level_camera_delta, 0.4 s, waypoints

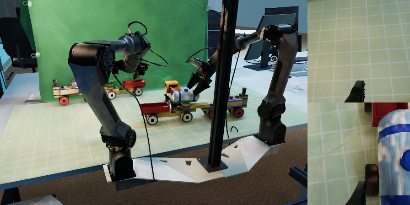R 178 349 1076, -62 77 -12, -19 0 98, 81. L -115 262 986, -30 67 68, 95 13 29, 72. Camera 499, 0 36 93, 100 0 0

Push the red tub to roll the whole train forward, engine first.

R450487488500497492501 L462491475497492495501
